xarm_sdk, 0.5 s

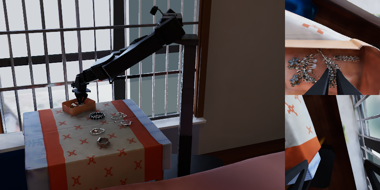R 517 -233 110, 20 2 -98, 17 -99 1, 98. L 673 15 31, 15 -6 -99, -66 -75 -6, 11. Base. Camera 125 1924 795, 7 -94 -34, -100 -8 0
right.set_servo_cartesian([516.8, -232.6, 110.5, 179.2, -11.6, 9.7])
right.set_gripper_position(834)
left.set_servo_cartesian([672.9, 15.4, 31.2, -176.5, -8.6, -42.1])
left.set_gripper_position(97)
base.move(0.0, 0.0, 0.0)

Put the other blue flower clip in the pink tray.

right.set_servo_cartesian([516.8, -232.4, 110.4, 179.3, -11.6, 9.7])
right.set_gripper_position(848)
left.set_servo_cartesian([670.3, 16.7, 25.7, -176.3, -8.2, -42.2])
left.set_gripper_position(225)
